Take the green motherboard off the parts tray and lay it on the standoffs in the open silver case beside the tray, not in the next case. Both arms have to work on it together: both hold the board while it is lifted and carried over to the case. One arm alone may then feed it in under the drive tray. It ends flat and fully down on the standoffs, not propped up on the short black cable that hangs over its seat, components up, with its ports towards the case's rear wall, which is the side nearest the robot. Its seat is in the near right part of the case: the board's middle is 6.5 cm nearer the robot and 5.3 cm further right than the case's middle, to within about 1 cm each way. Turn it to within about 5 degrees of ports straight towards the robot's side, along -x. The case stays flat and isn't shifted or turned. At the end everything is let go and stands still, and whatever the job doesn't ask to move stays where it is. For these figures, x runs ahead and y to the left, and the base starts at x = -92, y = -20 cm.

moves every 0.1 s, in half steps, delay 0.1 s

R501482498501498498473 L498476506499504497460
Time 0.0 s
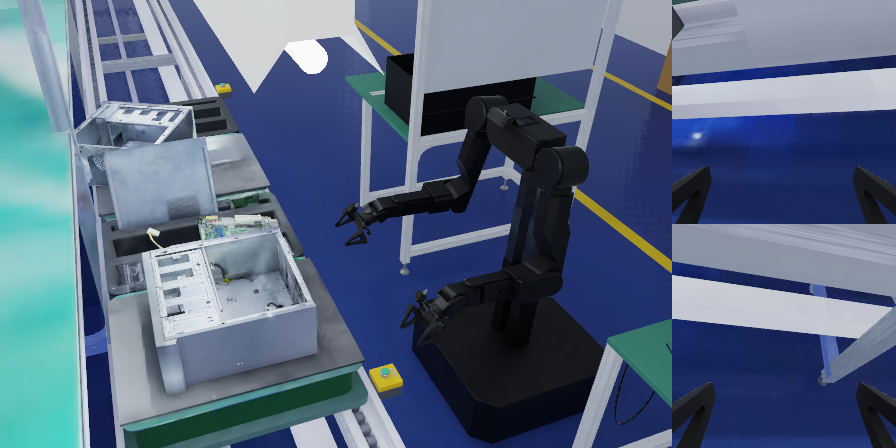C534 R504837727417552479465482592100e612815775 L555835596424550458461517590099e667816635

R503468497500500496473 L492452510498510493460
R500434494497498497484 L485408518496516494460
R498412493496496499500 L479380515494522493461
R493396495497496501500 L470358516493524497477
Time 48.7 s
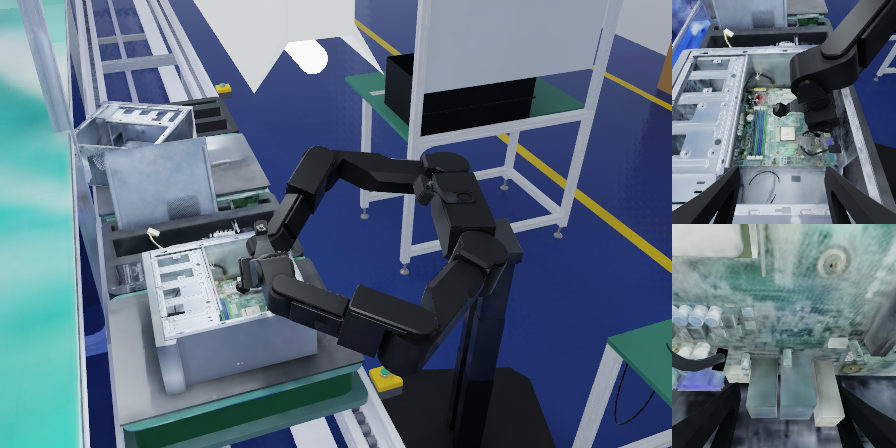C534 R467786586536593513466500594064e489710638 L457723535470556577594505533059e538705469

R500500504
R498500504
R494482502498500502500
R488464499496500508500
R482434497493498516500
R476408495491498520500
R478392495491498524500
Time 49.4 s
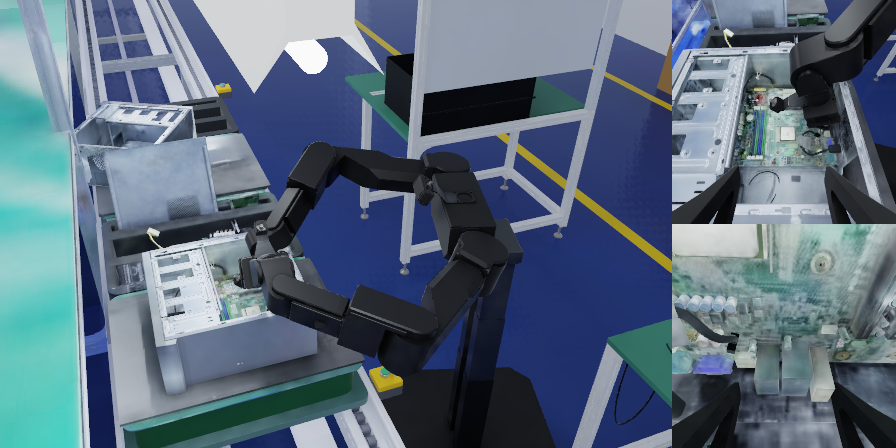C534 R465779585530595511466500594064e490705639 L457723535470556577594505533059e538705469

R478388495491498526500
R482380495491496526500
R480376495489498526500
R484398497491500522500
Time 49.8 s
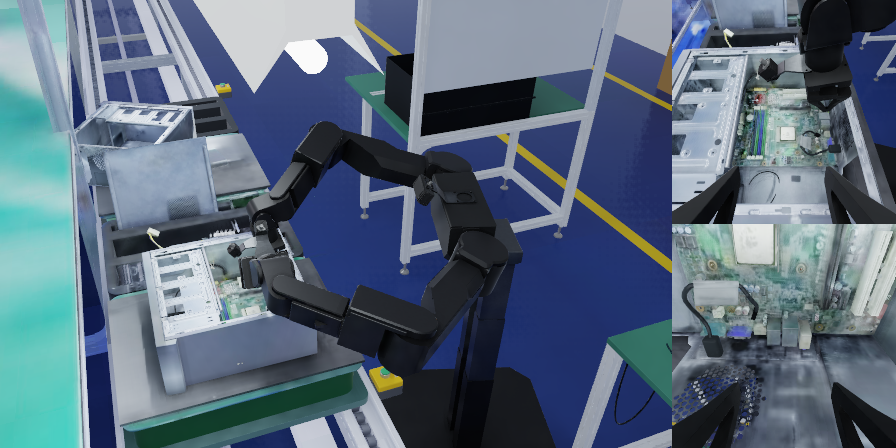C534 R461758584514599505465500594064e495692643 L457723535470556577594505533059e538705469

R486422499493500518500
R496462500498498508500
R500486502
R500498504
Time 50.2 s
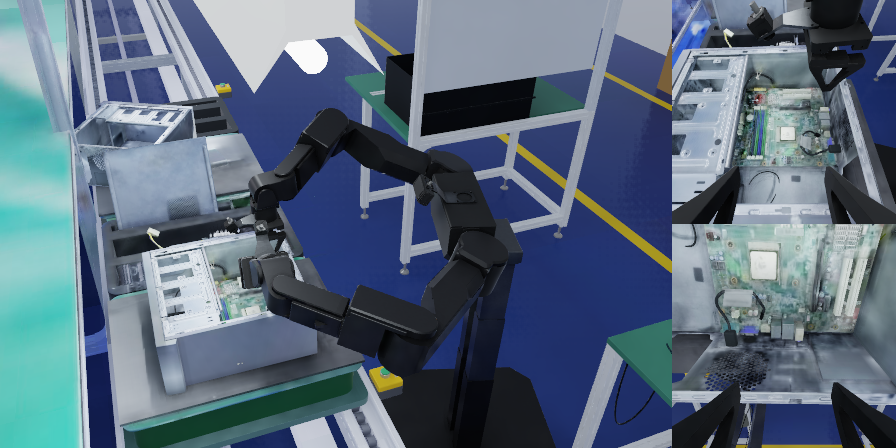C534 R458745583505600502465500594064e498684644 L457723535470556577594505533059e538705469

R500498504
R500498504
R500498504
R500498504
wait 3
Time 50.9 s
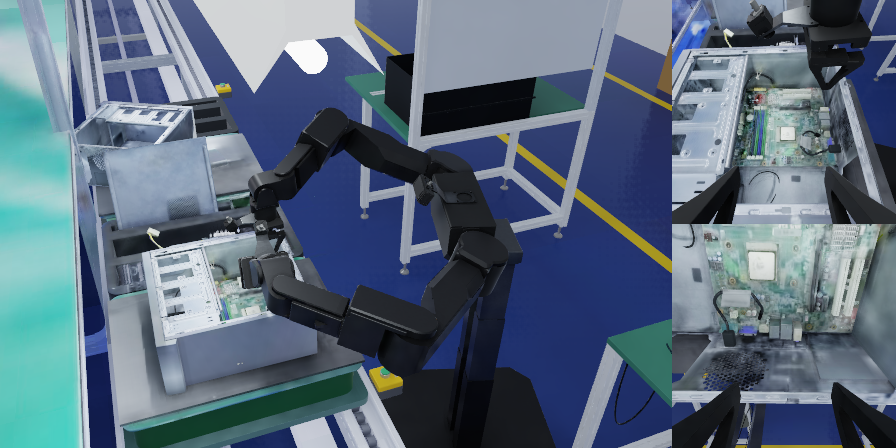C534 R458745583504600502465500594064e498684645 L457723535470556577594505533059e538705469

hold
hold
hold
hold
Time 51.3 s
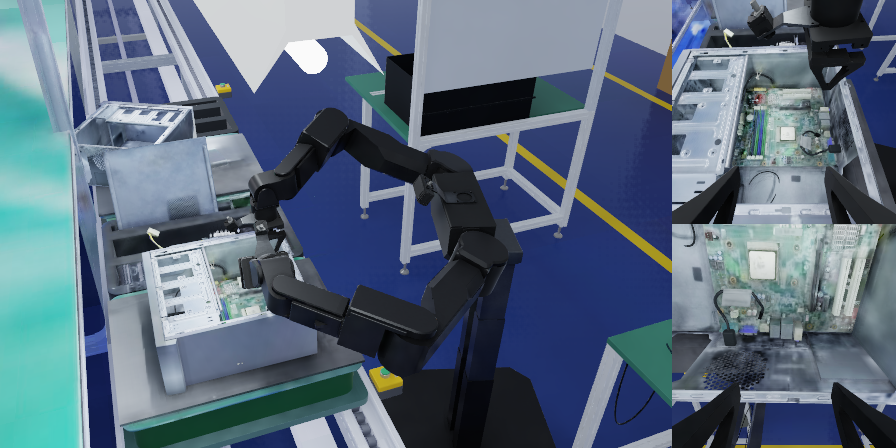C534 R458745583504600502465500594064e498684645 L457723535470556577594505533059e538705469

hold
hold
hold
hold
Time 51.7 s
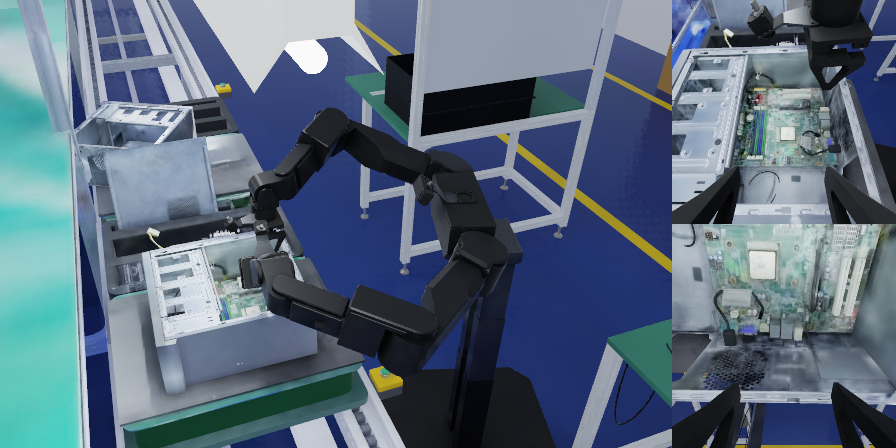C534 R458745583504600502465500594064e498684645 L457723535470556577594505533059e538705469

hold
hold
hold
hold
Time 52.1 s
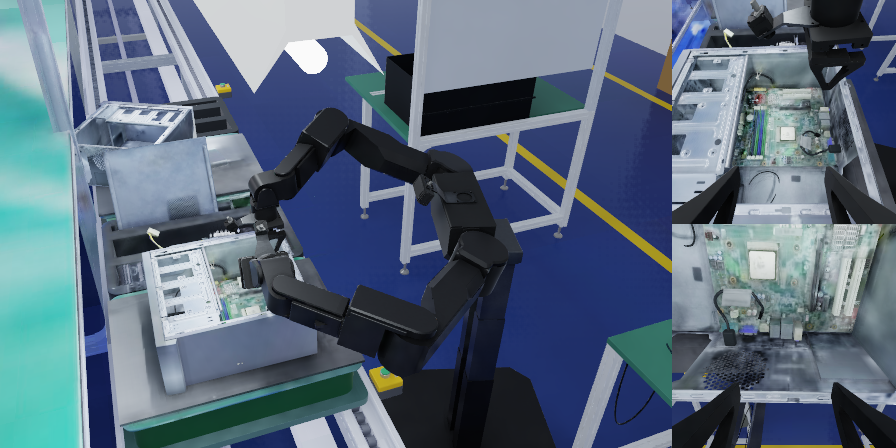C534 R458745583504600502465500594064e498684645 L457723535470556577594505533059e538705469

done
